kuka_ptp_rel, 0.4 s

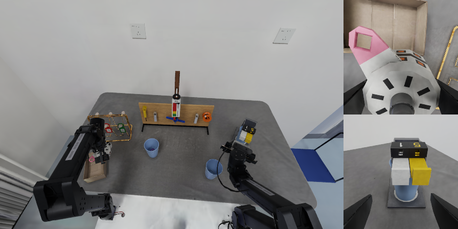R joints 13 65 16 33 38 12, 331 -341 146, 86 -44 -26, -46 -89 0, 69. L joints 13 76 61 -62 -10 -103, 250 384 136, 16 22 -96, 87 43 24, 74. Camera -101 2 845, 67 4 -75, 7 -100 1

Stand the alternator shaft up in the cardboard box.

R: GRIP(69.0)
L: PTP_REL {A1 15.69, A2 9.27, A3 3.87, A4 -1.80, A5 7.85, A6 -8.72}
L: GRIP(61.8)
